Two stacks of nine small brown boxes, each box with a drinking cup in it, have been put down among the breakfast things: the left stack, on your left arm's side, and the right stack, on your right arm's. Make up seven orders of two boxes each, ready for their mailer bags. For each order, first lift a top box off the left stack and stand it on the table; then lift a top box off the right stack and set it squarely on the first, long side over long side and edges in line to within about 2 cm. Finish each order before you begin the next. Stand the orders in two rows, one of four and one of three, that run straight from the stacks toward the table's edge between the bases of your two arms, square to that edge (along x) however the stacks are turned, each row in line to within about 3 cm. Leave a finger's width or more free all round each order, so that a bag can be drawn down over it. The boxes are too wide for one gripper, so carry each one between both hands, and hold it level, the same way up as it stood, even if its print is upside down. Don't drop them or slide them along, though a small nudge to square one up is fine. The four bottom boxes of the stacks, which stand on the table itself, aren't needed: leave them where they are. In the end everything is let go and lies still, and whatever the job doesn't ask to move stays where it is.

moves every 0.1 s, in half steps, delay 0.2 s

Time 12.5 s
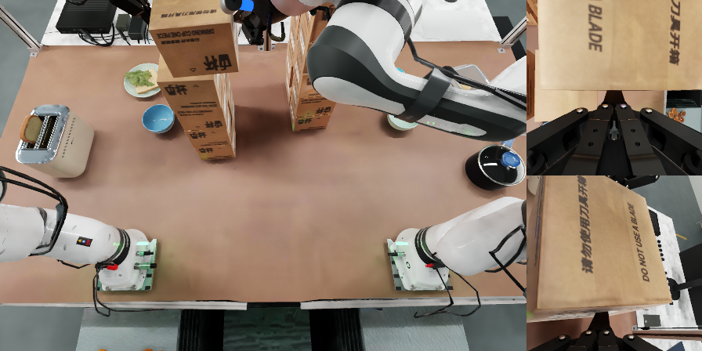C569 R485597372452571552505443582000e617588282 L446598369542588478504473404000e375585287

R572512428500496502500 L610500443496496494500
R571518424 L610502441498498494500
R567520424500496502500 L606504443498498494500
R567526422498494502500 L606510443498498494500
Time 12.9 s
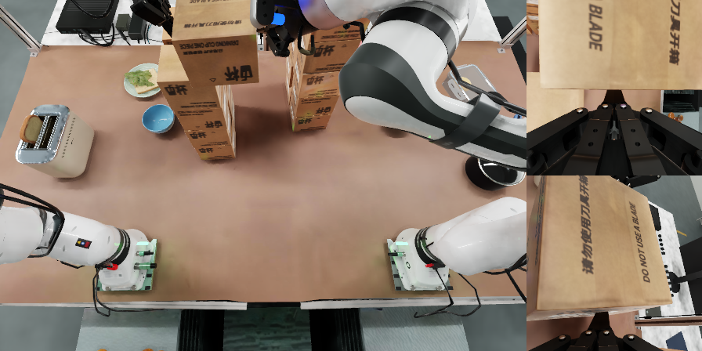C569 R497597365454572552505443582000e625586270 L458598361542588477504473404000e376585284

R567530422498494502500 L604514441498498494500
R565534422498494502500 L600516443496496494500
R563540422496494500500 L600520443496496494500
R563546420496494500500 L598524443498496494500
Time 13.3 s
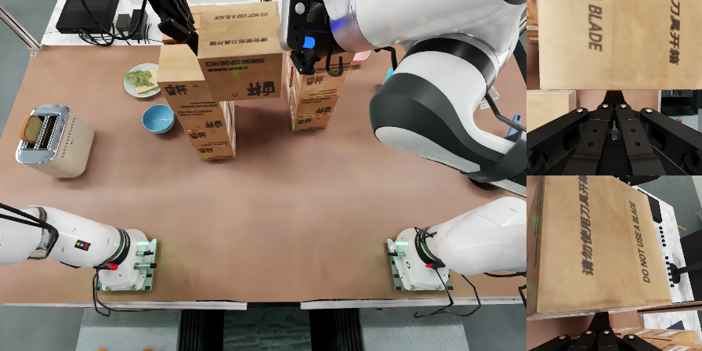C569 R508599357456572554505442582000e633588258 L469601354542588477502474404000e376585281

R561548422496494500500 L594526445498498494500
R559552422496494502500 L592530443498496494500
R557556422496494502500 L590534443498496494500
R555558424496494502500 L586534445498496494500
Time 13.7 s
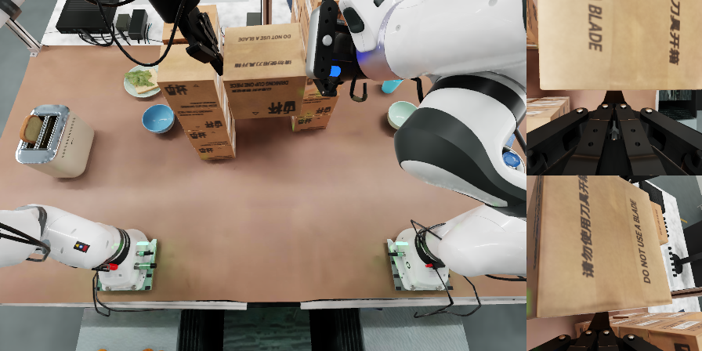C569 R519605349460573555506442581000e641591248 L479607346541588476501473404000e377585278

R553560422496494502500 L582538443498496492500
R551564422494496504500 L580538441498496492500
R547562424494496504500 L576538443498496492500
R545566422494498504500 L574540442500496494500
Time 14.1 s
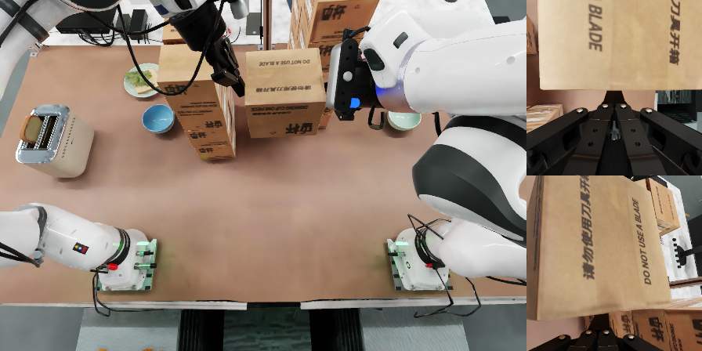C569 R528613341463575555505442581000e648596239 L488615339541588475501473404000e377585275

R543568422496498504500 L572540440500494494500
R537566424496498506500 L568538442498494494500
R530562426496498506500 L562534444498494494500
R522554434496498506500 L554524452498496494500
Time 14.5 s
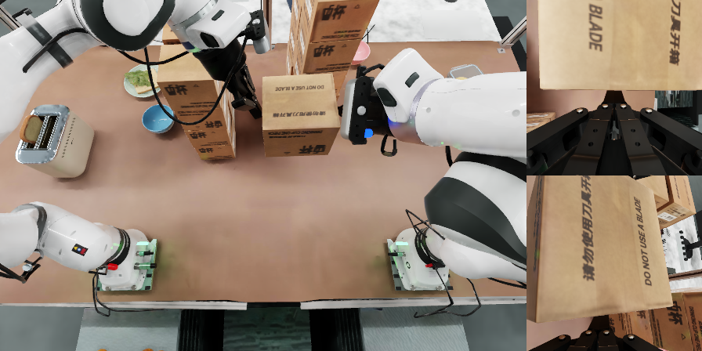C569 R536622333465576555504442582000e655601232 L496624331541588476500473404000e377585272

R516544442496498506500 L548514460500496492500
R510536450496498506500 L544506466500496492500
R506530456496498506500 L540498472500494492500
R502524458496498508500 L538492474498494494500
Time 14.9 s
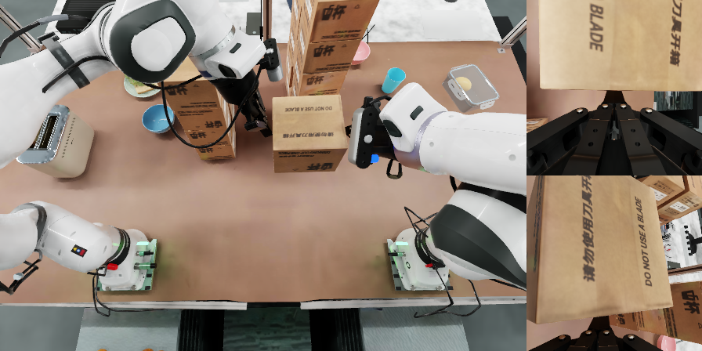C569 R540630327467576556503442581000e661607227 L500632325541588475500473404000e377585270

R500522462496496508500 L538488474498496494500
R500520462496496508500 L538486476498496494500
R500518464496496508500 L538486476498496492500
R500518464496498508500 L540486476498496492500
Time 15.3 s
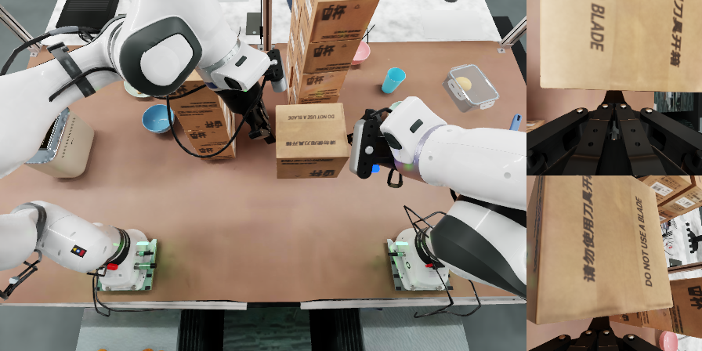C569 R542633324468576556503442581000e663609226 L502635323541588476501473404000e377585269

R498516466496498508500 L540484478498496492500
R494512468494496508500 L536480480498496492500
R492508472494496508500 L534476482498496492500
R490504474494496510500 L534472484498496492500
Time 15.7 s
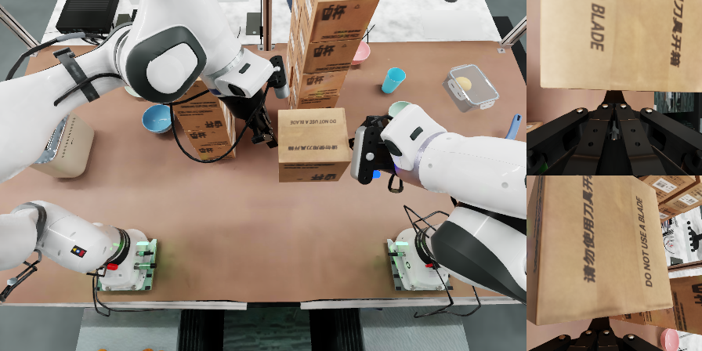C569 R543635323469576557503441581000e664611225 L503637322541588476501473404000e377585269

R488502474496496510500 L534470486498496492500
R488502474496496510500 L534470486500496492500
R488502474496496510500 L534470486500496492500
R488502474496496510500 L534470486498496492500
R488502474496496510500 L534470486498496492500
R488502474496496510500 L532470486498496492500
R488502474496496510500 L532470486498496492500
R488502474496496510500 L532470486498496492500
R488502474496496510500 L532470486498496492500
R494516464496496508500 L540482474498496492500
R500528454494496508500 L546496464498496492500
R508548436496496506500 L554514446498498492500
R515562424496496506500 L560528432498498492500
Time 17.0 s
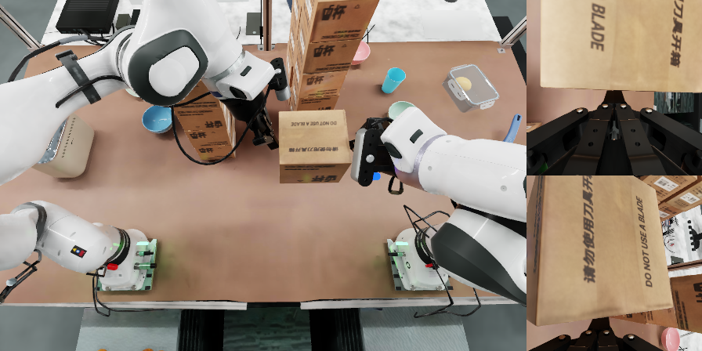C569 R544636322469577556503442581000e665612224 L504638321541588476501473404000e377585269

R514554428496496508500 L558520436498496492500
R514556426498496508500 L558522432498496492500
R514558426498496508500 L556522430500496492500
R514560426498496508500 L554522430498496490500
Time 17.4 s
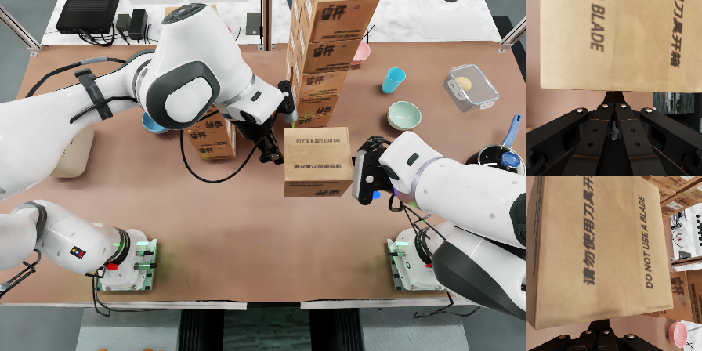C569 R547644315472578556502442582000e670617223 L507647314540588475501473404000e377585268

R511564424498496508500 L553526424498496490500
R511566424498496508500 L551526422498496490500
R512564426496496508500 L549524424498496490500
R510564428496496508500 L549524422498496490500
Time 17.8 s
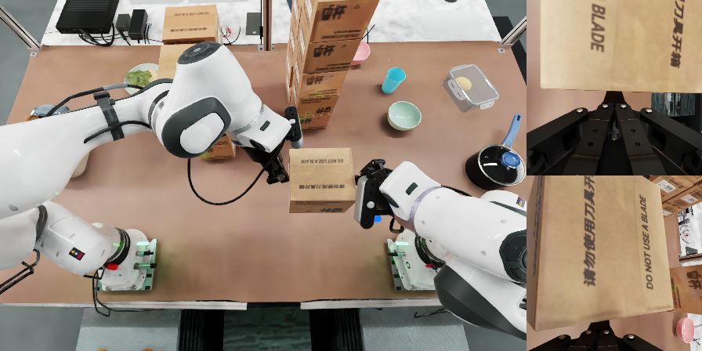C569 R550654306474578556501442581000e677623222 L510656305539589475501473404000e377586266

R510564428496496508500 L551524422498496492500
R508564430496498508500 L551522422496498492500
R506564432498498508500 L553524420496498492500
R506564434498498508500 L555528420494498490500
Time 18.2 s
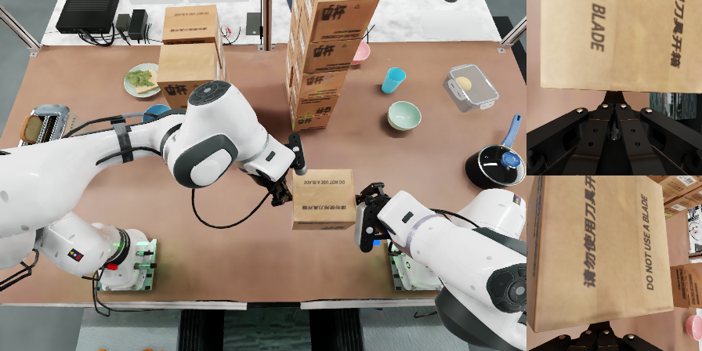C569 R553664297475579556500442582000e683629223 L512666296540589476502473404000e377586265

R506564436498498508500 L559532420492500492500
R504566436496496508500 L561536418490500492500
R502568436496496508500 L563538416490500492500
R500566438494496508500 L563536416488500492500
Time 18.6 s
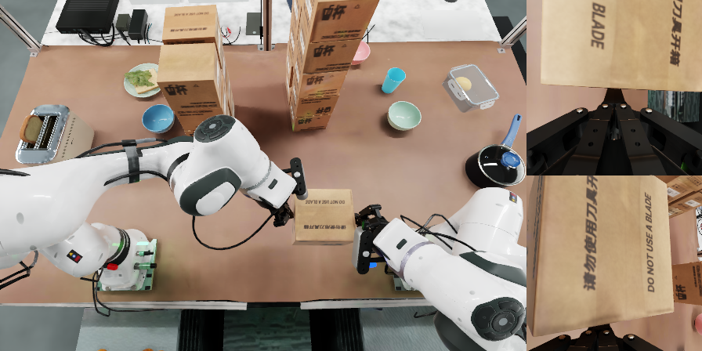C569 R554675288476579557500442581000e688632225 L513676287540589477502475403000e378586264

R498568438494496508500 L563536418488500492500
R494570438494496506500e516516510 L561534418488498492500
R490576438492496506500e508506506 L561536418488498490500
R486556454492496506500 L560516434490498490500
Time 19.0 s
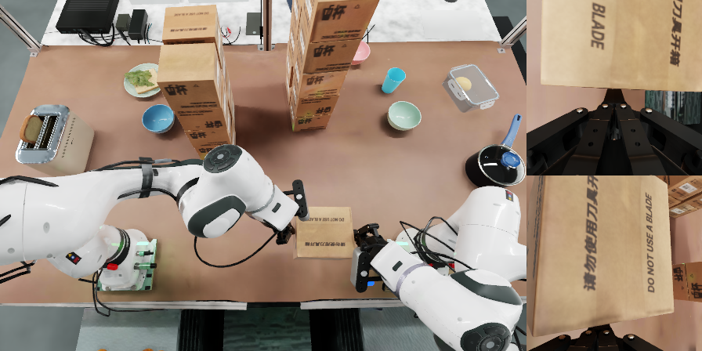C569 R556685279476579557499442581000e691634228 L515686278540589477502474403000e381586266

R482558454492496508500 L560520434490500492500
R480564450492496508500 L560526432492500492500
R480572446490496508500 L562532428494502492500
R480580442492496508500 L563542424494502492500
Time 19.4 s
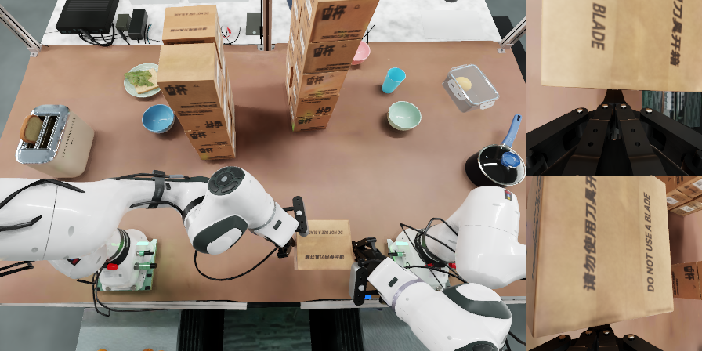C569 R556694272476579557500441581000e692636228 L516696271540589477502474404000e385586270

R482584442490496508500 L565546424492500490500
R482580444490496508500 L568546426490500490500
R480582448490496506500 L570550432488500490500
R478582450490498506500 L570554438488500490500
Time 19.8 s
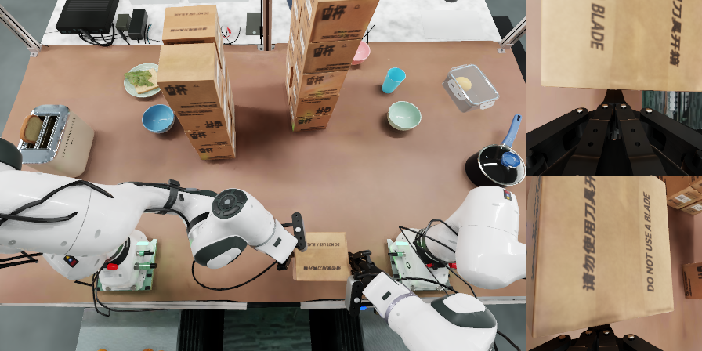C569 R556705266476578558500441581000e691633228 L515707264540589478502475403000e391588276

R476582454490500506500e454476466 L572558446490498490500
R474584460490500504500e446480456 L570564454492498490500
R470580466492500504500 L570566458492498490500
R468560474492500506500 L568548464492498490500
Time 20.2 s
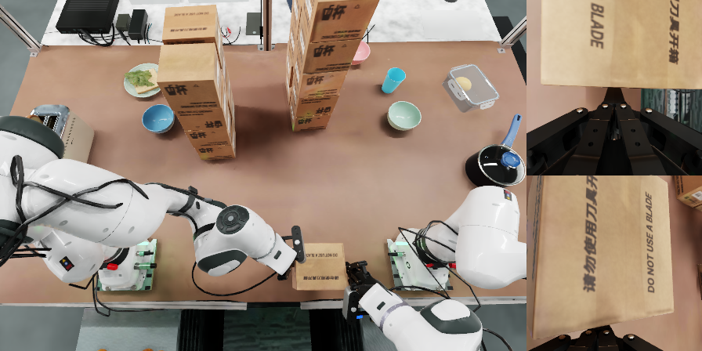C569 R557718260475578557499441581000e688630227 L516719258540589477502474403000e401591284

R466552474492500506500 L568540466494498490500
R466544472490500506500 L570530466494498490500
R468538472490500508500 L574522466494498490500
R470526476490500508500 L576508467494498490500
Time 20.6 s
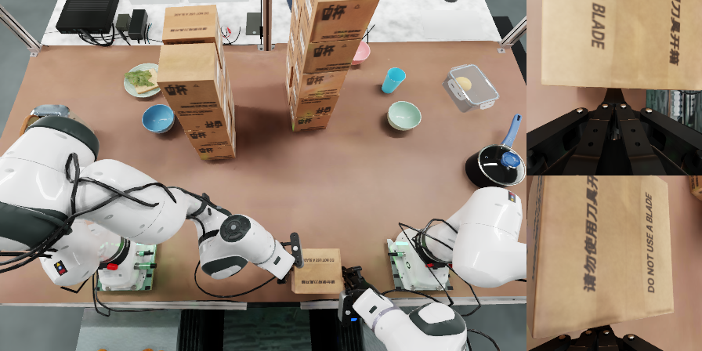C569 R557729257476578557499441581000e682629222 L516730256540589477502474404000e411596288

R470520480492500508500 L578504469494498490500
R470516484492500508500 L580502473494498490500
R470514488492500508500 L578500475494498490500
R470510490492500508500e484514478 L578496475494498490500
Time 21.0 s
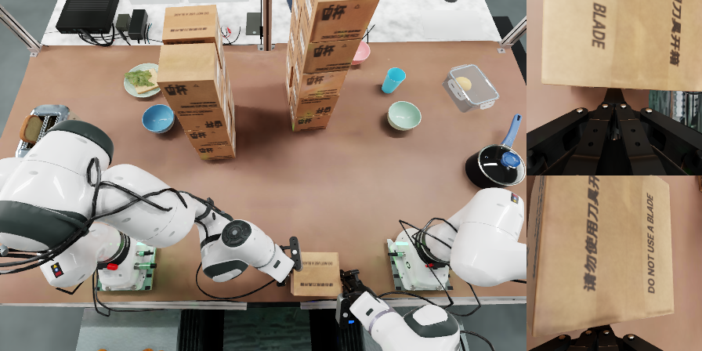C569 R557735255476579557499441581000e679628220 L516736254540589477502474404000e415599288

R470508492492500508500e486516478 L578496477494498488500
R470508492492500508500 L578496477494498488500
R466506494494500508500 L576500477494498490500
R466504496494498508500 L574500476494498490500
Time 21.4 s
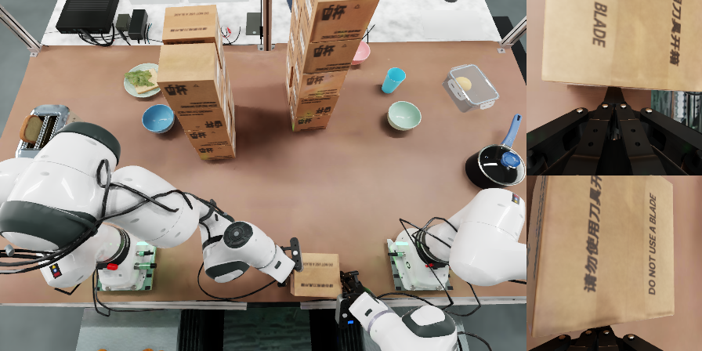C569 R558738254476579556499442582000e678629218 L517738254540589477502474404000e417601288

R466502498494500508500 L574496476494498490500
R470500498494500508500 L576490475494498488500
R470498498494500508500 L572490476494498488500
R472498498494500508500 L570490476494498488500
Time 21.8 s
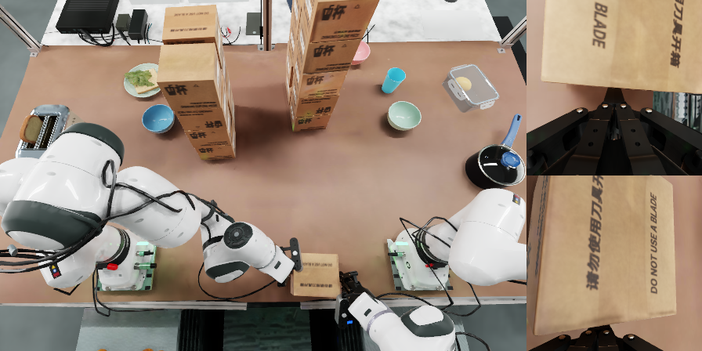C569 R557739253476579556499442582000e677629217 L516740254540589477502474404000e419602288

R472496498494500508500 L570490476494500490500
R472496498494500508500 L570490476494500490500
R470496498494500508500 L570490476494500490500
R470496498494500508500 L570490478494500490500
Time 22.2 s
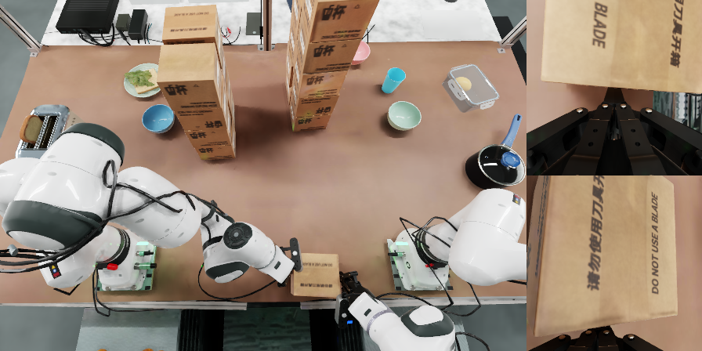C569 R557740253476579556499442582000e677629218 L517740254540589477502474404000e419602289

R472496498494500508500 L570490478494500490500
R472496498494500508500 L570490478494498490500
R472496498494500508500 L570490478494498490500
R472496498494500508500 L570490478494498490500
R494504500494502502500 L544498476494500496500
R516514502492504494500 L518506474494502502500
R536504500492504494500 L498496474494502502500
R556492500492506494500 L478486476494502502500
R558462500492504496500 L474458478
R554432504494504498500 L474428482498502500500
R532392528 L486386500506500498500
R508364550 L492356514512500500500
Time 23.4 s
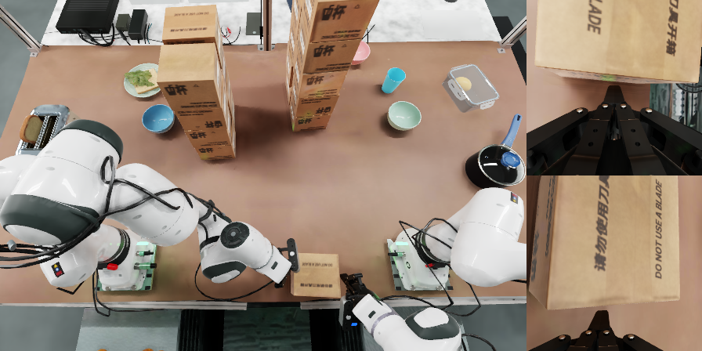C569 R562738251479581555499444583000e681628222 L514738253540588475502472404000e416600290

R487344578500502506500 L494336538520500500500
R477332596e566568530 L494324558528498500500
R475332614502498504500 L491326580534496498500
R477334624504496504500 L489330592536496496500
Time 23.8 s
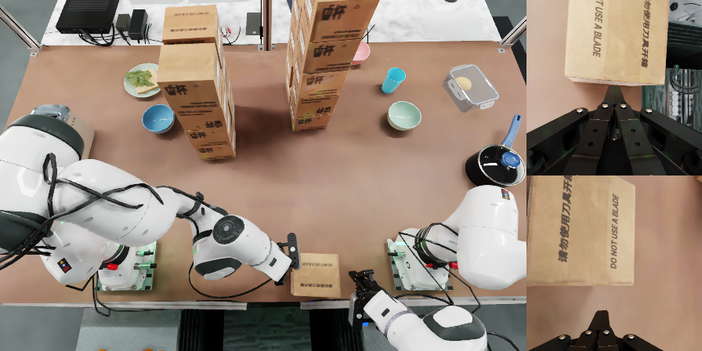C569 R564720255480582554500445584000e689627232 L515721257542588479501476403000e403592284

R483342634504496504500 L489338600538496494500
R487350640 L489346608538498494500
R497362650498496502500 L487354618540498494500
R505370656 L487362626540498494500
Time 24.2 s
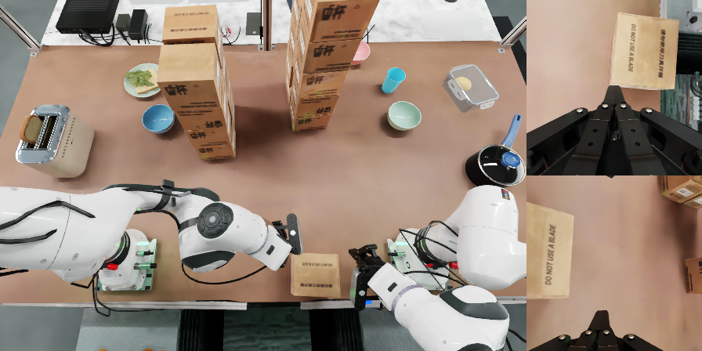C569 R558696271478581554500444583000e693632232 L514698272546589496504494400000e383586268

R517384662492496498500 L487368632542500494500
R523392662490494500500 L487372636542500496500
R527400662488492500500 L485378638542500496500
R531406662488492500500 L487380638540500496500
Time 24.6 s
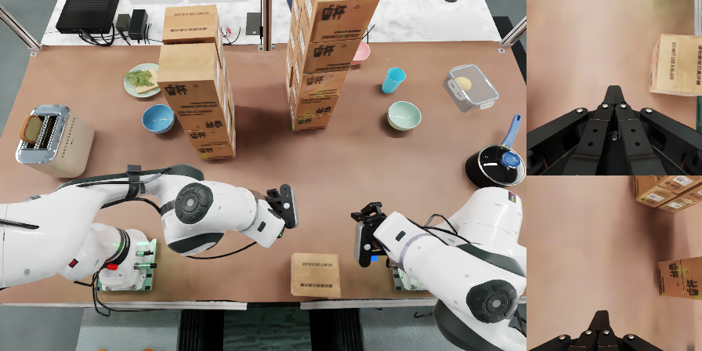C569 R558677294477582553499446584000e688633225 L513680293550585514507513401000e373587258

R535416662486490498500 L489380638538500498500
R535426662484490496500 L493380640536502496500
R533432664480490494500 L499380642532502496500
R531436668478490492500 L505380642530502496500
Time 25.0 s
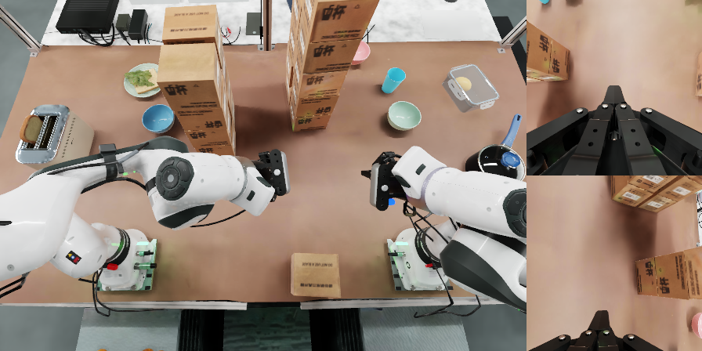C569 R564663318475584549497449586000e680627221 L509666317552579531510531405000e369588253

R529434670476492492500 L511384644522502498500
R529434674476492492500 L517386644516504498500
R531428676478492492500 L527390646510504500500
R533426674478490492500 L535400650502506502500
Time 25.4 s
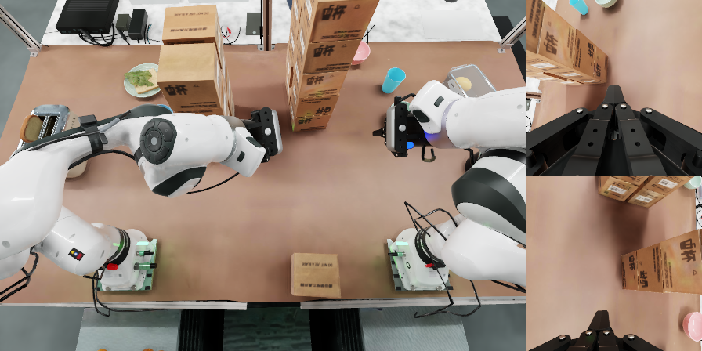C569 R571652342474587541494456590000e669612227 L505651339554573543512544411000e370588254

R535420670478490492500 L545408656498506504500
R535416668478490492500 L553412662496508504500
R533412668480490492500 L559418668496506504500
R525410668482490492500 L563420670496506504500
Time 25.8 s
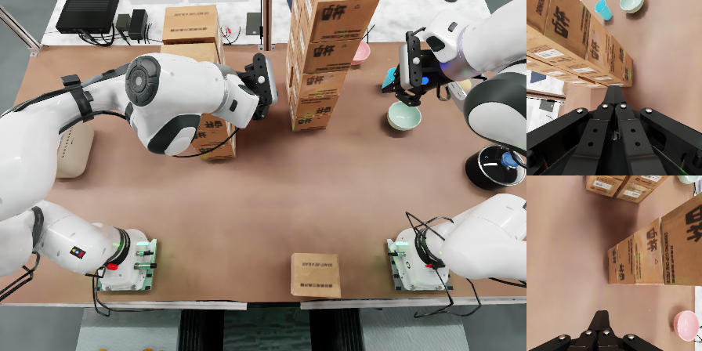C569 R577640366474591533491464593000e659597244 L504636361554570547513547413000e373586262

R511412668482490496500 L567426674496506504500
R497414668482490498500 L567430678496506504500
R477428662486490500500 L567444674498506502500
R465440656488490500500 L565458668
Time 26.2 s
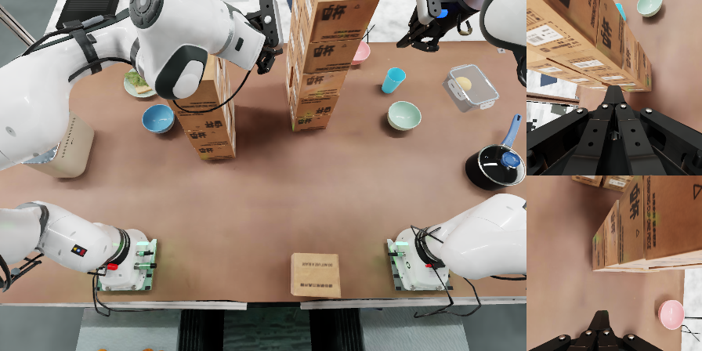C569 R584627391477593527489470595000e647588264 L508625384554571546513547413000e381586279

R453462626492490500500 L559480640
R451478600494490500500 L553494614
R460486560496490502500 L541498576
R474488528496490502500 L530498546
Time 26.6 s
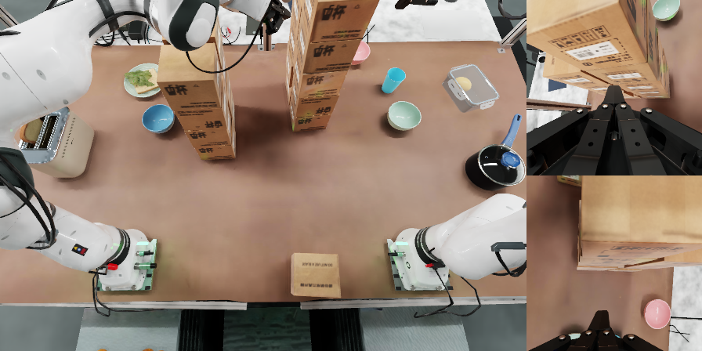C569 R582620412477595523489474596000e633586285 L513620405555570545512547412000e388589296

R488488506496492504500 L522496526
R494488496496492506500 L518494514500502506500
R496490494496492506500 L516496510500502506500
R494494494496492506500 L516498512500502506500
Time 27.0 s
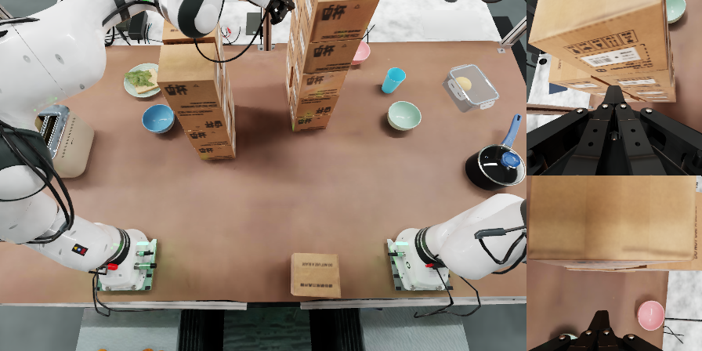C569 R578619418479595523488474596000e627588293 L516620411556570544512546412000e391592303

R496496496496494504500 L516496514
R496500500 L514490516
R496502502 L510486514
R496502504 L504484508
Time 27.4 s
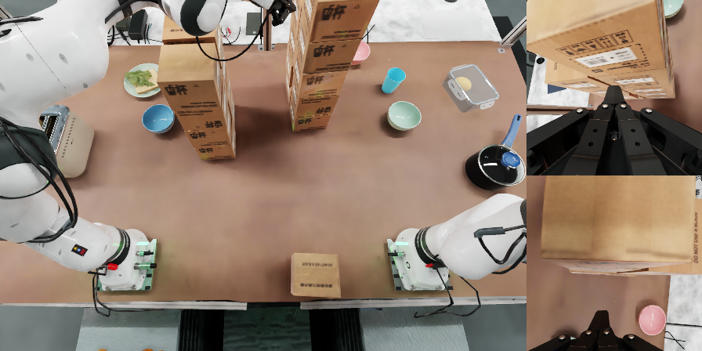C569 R578618417476595521485476596000e627588294 L517621411554572543509546412001e392593304

R498502504 L500486502
L496490498
L496496496
L494500496
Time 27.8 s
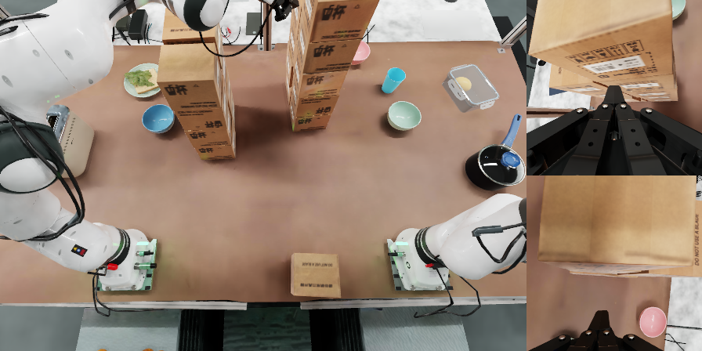C569 R577618418476595520485476596000e627588294 L518620413555571543509546412000e393594307

L494502496
L494502496
L494502496
L494502496
L494502496
L494502496
L494502496
L496502496
L496502496
L496500496
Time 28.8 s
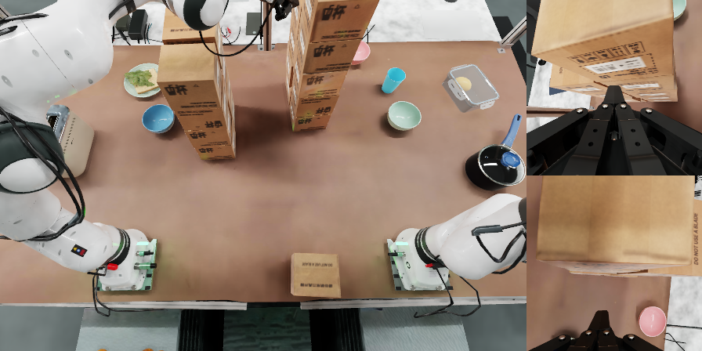C569 R578618418476595520485476596000e626588295 L518619413555571544510546412000e393594307

L496498496
L496498498
hold
hold
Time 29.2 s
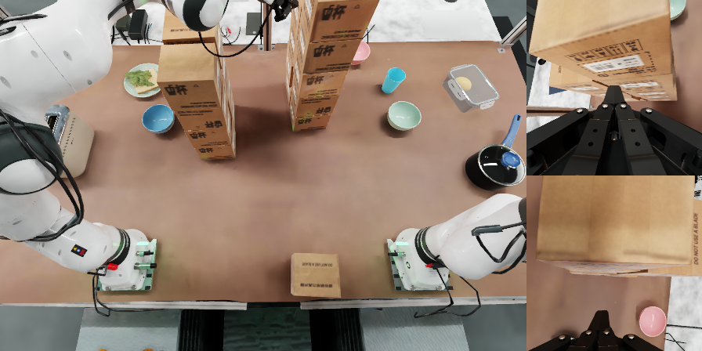C569 R578618418476595520485476596000e626588295 L518620412554572544510546412001e393594306

hold
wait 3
R484500504 L510498510498496500500
R466500510500500502500 L522496518498494500500
R444500512 L534494524498494500500
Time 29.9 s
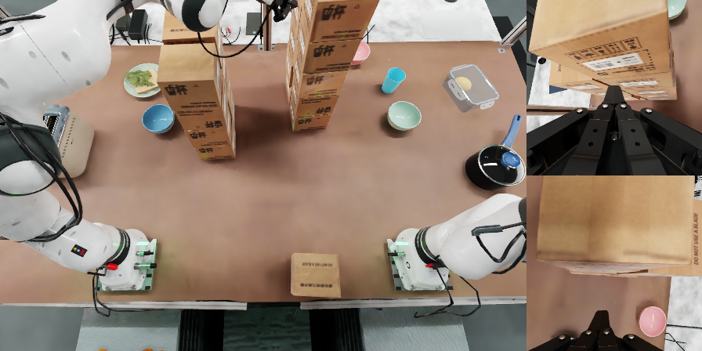C569 R578618418476595520485476596000e626589295 L517620412554572544510546412001e393593306

R430500518 L548494528
R426502522 L560498532
R426502526 L566502536
R430502520500504500500 L568504532498502496500
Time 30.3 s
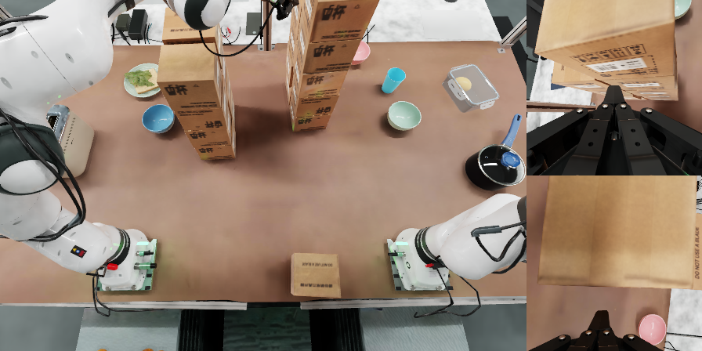C569 R571618417474595519483476596000e625589296 L519618413552572546513546412000e394594307

R434500512 L568504524498502494500
R440498506500504504500 L562502516498504494500
R440494500500502506500 L556500508498504494500
R442494496498502506500 L554500504500506492500
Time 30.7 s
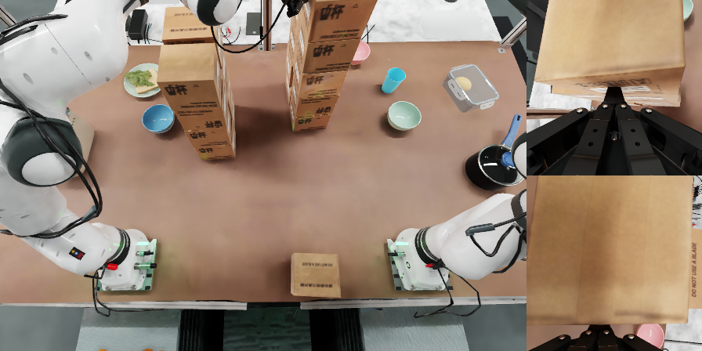C569 R564619419474595519483476596000e622590299 L524618415552572546513546412000e399598311

R442494494498502508500 L554500502500506492500
R446494492498502508500 L550500498500506490500
R450494490498502508500 L546500496500506492500
R452474490498502508500 L544480494500506490500
R454454492498502508500 L544460492500506490500
R456432488500502508500 L544436488500506490500
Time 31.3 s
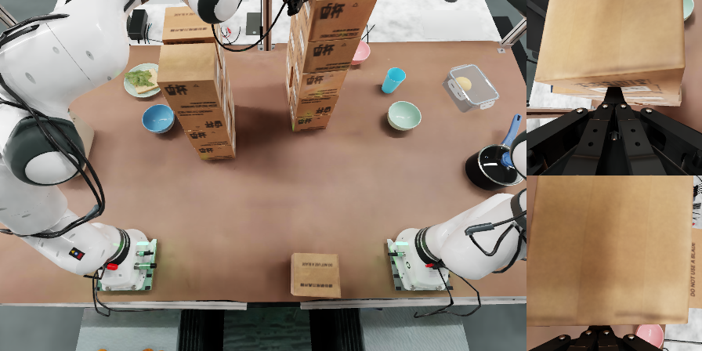C569 R564619419474595519483476596000e621590299 L524618415552572546514546412000e399598311

R456418490500502508500 L546418482500506490500
R462432468502502506500 L538428458498506492500
R468452446502504502500 L532446436498506494500
R468474446 L530470438498506496500
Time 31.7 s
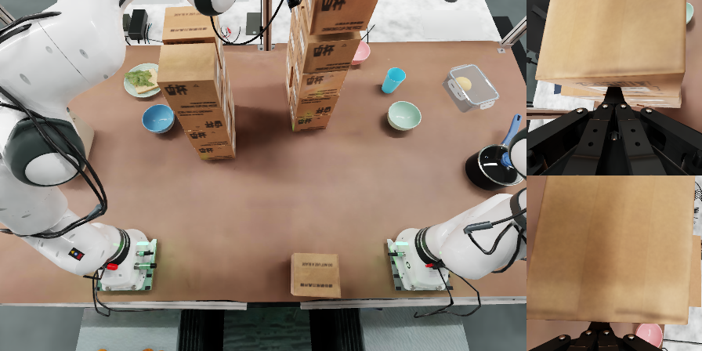C569 R565610416473594519482476595000e621591300 L525611414553571546514547413000e399598311

R468482428 L533478418496508494500
R465486412504506502500 L537482404496510492500
R465488406504508502500 L537484398494512490500
R465492392504508504500 L535486392494514490500
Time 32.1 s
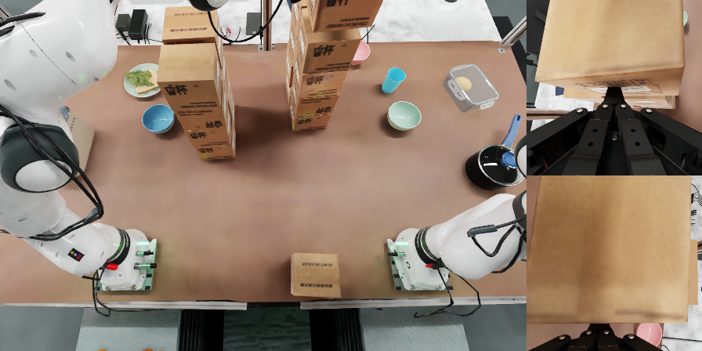C569 R565605411473594520483475595000e623590297 L525605407554571546514547413000e398596307

R465494386504508506500 L533488390496514490500
R465500392504508506500 L531490398498512490500
R465504390506508506500 L529496398498514490500
R467508388506510506500 L529498396498514490500
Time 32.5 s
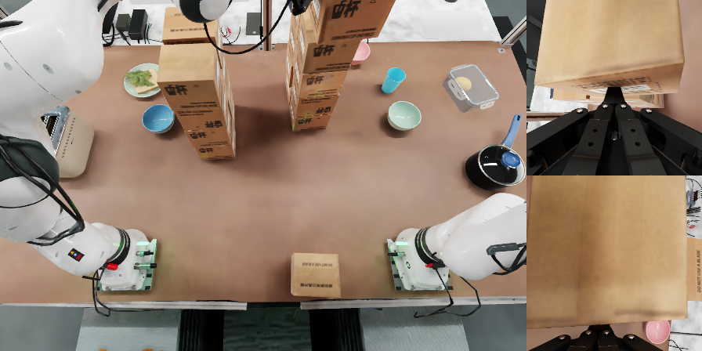C569 R566602399475595520486476596000e629587287 L526603395555571544511546412000e395592301

R467508396506510506500 L529500404498514490500
R467510396506510506500 L529500400498516492500
R467512394508510506500 L529500398498516492500
R469512404508510506500 L529500404500516492500
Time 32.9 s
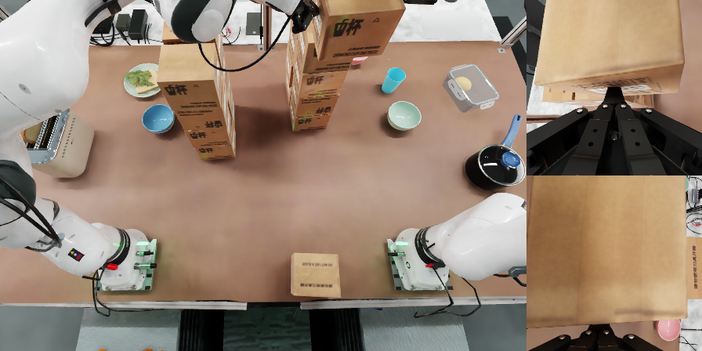C569 R566602385476595521489476596000e636586276 L526603382557571542508546412001e390589293

R469514402508510506500 L529500402500518492500
R469516400508510506500 L529502398500518492500
R469516408508510506500 L529500404500518492500
R469520408508510506500 L529502400500516492500
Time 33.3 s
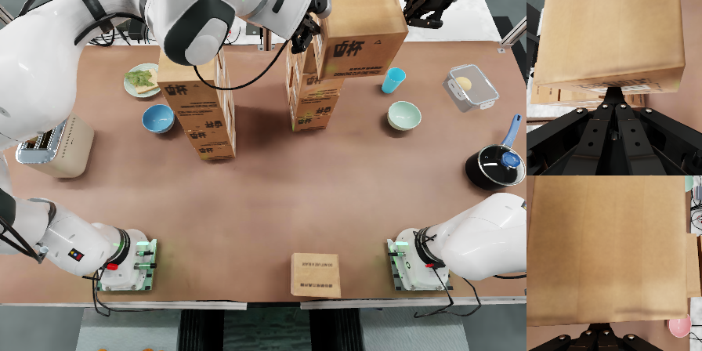C569 R566604371477595522493476597000e643587266 L526605370558572540505545411000e386587286

R471522406510510508500 L529504398500514492500
R473522414510510508500 L529502402500514490500
R473524412508508508500 L529504400498512490500
R473526410508508510500 L529506396498510490500
